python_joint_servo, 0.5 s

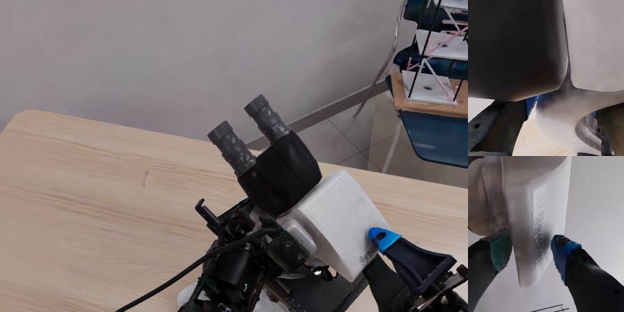R joints 5 42 -20 85 -40 -21 45, 326 -91 292, 56 80 20, -10 -18 98, 31. L joints -10 -17 42 104 29 16 36, 374 34 259, 98 -16 -12, -20 -74 -65, 31. Camera -4 -9 798, 63 15 -76, 23 -97 0
right.servo_j([0.090, 0.725, -0.352, 1.491, -0.700, -0.375, 0.782])
right.gripper.move(0.031)
left.servo_j([-0.166, -0.294, 0.726, 1.821, 0.503, 0.277, 0.623])
left.gripper.move(0.031)

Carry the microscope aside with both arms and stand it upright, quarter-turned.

right.servo_j([0.113, 0.715, -0.348, 1.520, -0.684, -0.308, 0.766])
right.gripper.move(0.000)
left.servo_j([-0.176, -0.303, 0.714, 1.834, 0.477, 0.280, 0.599])
left.gripper.move(0.000)
